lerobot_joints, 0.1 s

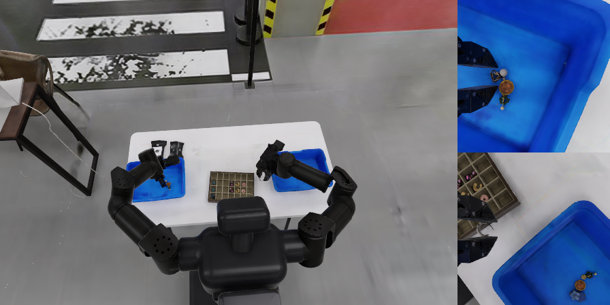R joints -59 -47 75 -101 -154 -2 -83, 436 -175 113, 0 0 -100, -63 -78 0, 23. L joints -83 46 -116 -73 39 41 -41, 480 374 20, 0 1 -100, -91 -42 0, 28. Camera -160 44 1437, 50 -3 -87, -7 -100 0
{"right_j1.pos": -58.6, "right_j2.pos": -47.1, "right_j3.pos": 74.6, "right_j4.pos": -101.4, "right_j5.pos": -154.4, "right_j6.pos": -2.0, "right_j7.pos": -82.6, "right_grip.pos": 22, "left_j1.pos": -83.3, "left_j2.pos": 45.9, "left_j3.pos": -115.6, "left_j4.pos": -73.4, "left_j5.pos": 38.7, "left_j6.pos": 41.0, "left_j7.pos": -40.5, "left_grip.pos": 27}

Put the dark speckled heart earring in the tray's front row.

{"right_j1.pos": -60.2, "right_j2.pos": -40.1, "right_j3.pos": 79.2, "right_j4.pos": -99.7, "right_j5.pos": -151.3, "right_j6.pos": 7.1, "right_j7.pos": -82.0, "right_grip.pos": 16, "left_j1.pos": -82.7, "left_j2.pos": 45.6, "left_j3.pos": -115.5, "left_j4.pos": -72.6, "left_j5.pos": 38.7, "left_j6.pos": 40.3, "left_j7.pos": -40.3, "left_grip.pos": 28}
